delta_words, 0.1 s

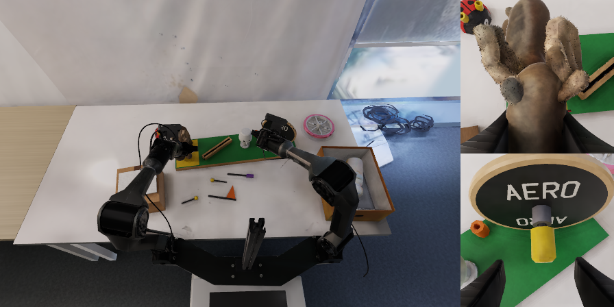R 169 809 605, 26 77 59, 90 2 -43, 59. L -212 787 540, -1 83 56, 100 0 1, 35. Camera 966, -1 84 55, 100 1 0

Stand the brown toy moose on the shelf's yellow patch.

R right 5 down 8 away 1 tipnear 1 tipright 1 open 1 L right 2 away 4 tipaway 1 close 35
